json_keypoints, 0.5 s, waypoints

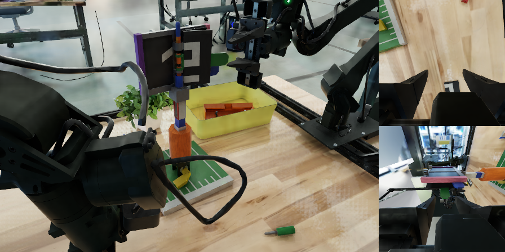R 45 -144 270, -32 95 2, -3 1 -100, 39. L -154 154 84, -1 -24 -97, -98 21 -4, 69. Camera -391 168 452, 75 -37 -55, -45 -89 0
{"right": {"points": [83.6, -257.5, 266.9, 45.7, -144.4, 299.1, 44.2, -143.5, 240.0]}, "left": {"points": [-153.2, 182.8, 200.3, -197.9, 163.5, 81.9, -111.1, 145.1, 85.5]}}

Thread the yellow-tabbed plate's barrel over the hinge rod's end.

{"right": {"points": [83.7, -257.5, 267.2, 45.3, -144.4, 299.3, 43.9, -143.7, 239.8]}, "left": {"points": [-170.0, 195.7, 184.7, -217.0, 219.5, 66.0, -117.8, 215.7, 67.5]}}
